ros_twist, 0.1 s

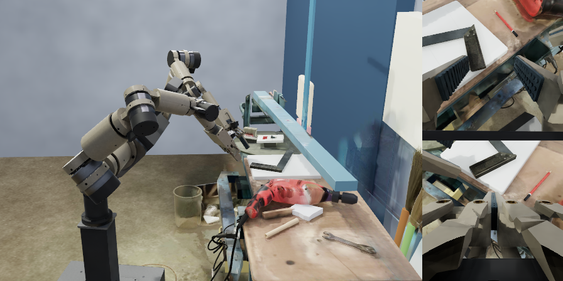R 638 -88 103, 46 44 -77, 69 -73 0, 0. L 651 17 98, 60 -35 -72, -51 -86 0, 58. Base. Camera 753 -1759 782, -12 93 -34, 99 13 0

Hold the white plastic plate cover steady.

right_twist: {linear: {x: 0.000, y: 0.000, z: 0.000}, angular: {x: 0.00, y: 0.00, z: 0.00}}
right_gripper: {position: 0.000}
left_twist: {linear: {x: 0.000, y: 0.000, z: 0.000}, angular: {x: 0.00, y: 0.00, z: 0.00}}
left_gripper: {position: 0.057}
cmd_vel: {linear: {x: 0.049, y: 0.005}, angular: {z: 0.00}}
